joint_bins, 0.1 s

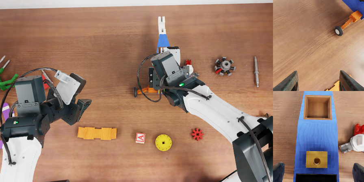R joints 30 97 59 -16 19 23, 391 -88 111, 64 -1 -77, 0 -100 1, 81. L joints 4 62 45 -38 30 29, 282 183 182, 53 -46 -71, -59 -80 8, 50. Camera 24 20 904, 36 0 -93, -3 -100 -1

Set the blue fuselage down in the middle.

128 129 128 129 128 128 221 128 128 128 128 128 128 136
